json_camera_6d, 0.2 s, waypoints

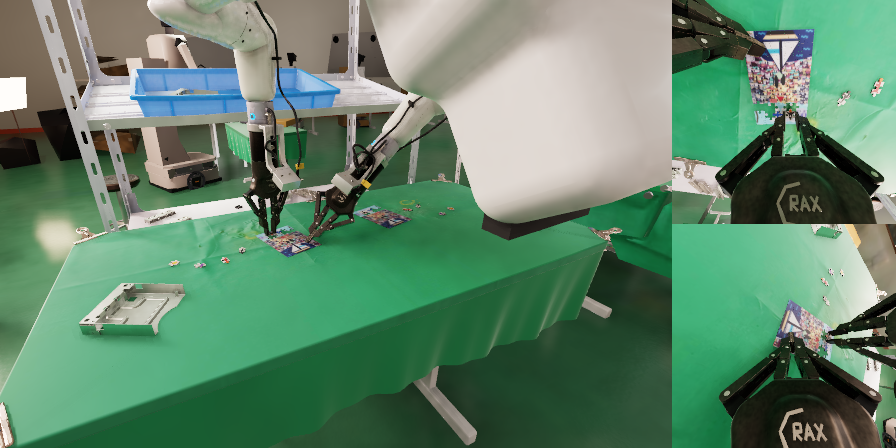R -63 35 828, -64 77 0, -76 -63 18, 0. L -167 14 871, -1 91 41, -76 26 -60, 17. Camera 381, 0 -92 -40
{"right": {"position": [-0.063, 0.035, 0.828], "rotation": [-0.138, -0.114, -0.984, -0.758, -0.627, 0.178], "gripper": 0.000}, "left": {"position": [-0.167, 0.014, 0.871], "rotation": [0.655, 0.311, -0.689, -0.756, 0.261, -0.601], "gripper": 0.017}}

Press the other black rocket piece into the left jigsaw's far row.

{"right": {"position": [-0.064, 0.035, 0.828], "rotation": [-0.138, -0.114, -0.984, -0.758, -0.627, 0.179], "gripper": 0.000}, "left": {"position": [-0.168, 0.014, 0.870], "rotation": [0.648, 0.312, -0.695, -0.762, 0.258, -0.594], "gripper": 0.010}}
